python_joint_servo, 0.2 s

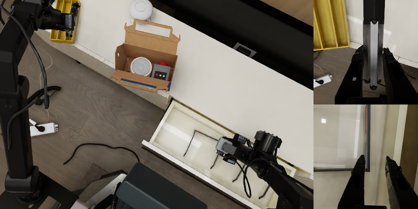R joints 11 119 -77 5 24 -83, 417 -163 -18, 11 57 -81, 98 8 19, 27. L joints 30 113 -111 37 -22 -3, 483 513 137, 42 3 -91, 35 -93 13, 24. Camera 277 43 869, 15 9 -98, 51 -86 0
right.servo_j([0.186, 2.074, -1.342, 0.080, 0.415, -1.454])
right.gripper.move(0.027)
left.servo_j([0.516, 1.976, -1.934, 0.649, -0.380, -0.061])
left.gripper.move(0.024)

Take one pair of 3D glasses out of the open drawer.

right.servo_j([0.187, 2.106, -1.352, 0.077, 0.404, -1.471])
right.gripper.move(0.026)
left.servo_j([0.534, 2.040, -2.002, 0.660, -0.343, -0.034])
left.gripper.move(0.010)
